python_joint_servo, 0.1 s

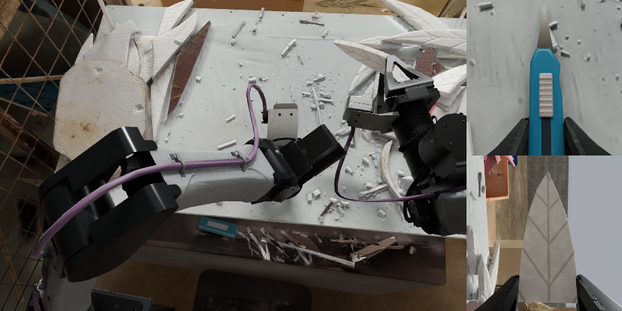R joints 19 113 38 74 -2 -90, 457 -148 160, 94 35 -2, 1 1 100, 39. L joints -51 123 74 -19 -33 -53, 357 20 17, 62 10 -78, 15 -99 -1, 24. Camera 58 -2 714, 36 14 -92, 17 -98 -9
right.servo_j([0.330, 1.967, 0.657, 1.295, -0.027, -1.578])
right.gripper.move(0.039)
left.servo_j([-0.886, 2.153, 1.293, -0.323, -0.579, -0.919])
left.gripper.move(0.024)

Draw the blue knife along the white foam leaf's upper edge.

right.gripper.move(0.033)
left.servo_j([-0.880, 2.090, 1.347, -0.439, -0.577, -0.903])
left.gripper.move(0.000)
